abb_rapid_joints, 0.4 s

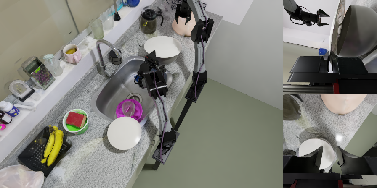R joints -44 122 139 -88 9 24, 299 -534 382, 12 -33 -93, -94 -35 1, 53. L joints -41 139 77 81 56 69, 352 -243 307, -16 -97 18, -11 -16 -98, 4. Camera -17 549 1223, 26 -44 -86, -86 -52 0
T_ROB_R: MoveAbsJ [-43.7,122.4,139.4,-88.3,9.4,24.2], vmax, fine, tool0;
T_ROB_R: g_MoveTo 52.7;
T_ROB_L: MoveAbsJ [-41.3,139.4,77.3,80.9,56.4,69.1], vmax, fine, tool0;
T_ROB_L: g_MoveTo 4.4;

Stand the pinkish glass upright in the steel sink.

T_ROB_R: MoveAbsJ [-43.7,121.5,138.2,-87.8,9.2,24.5], vmax, fine, tool0;
T_ROB_R: g_MoveTo 51.7;
T_ROB_L: MoveAbsJ [-41.6,137.5,78.7,82.4,55.4,67.6], vmax, fine, tool0;
T_ROB_L: g_MoveTo 0.0;
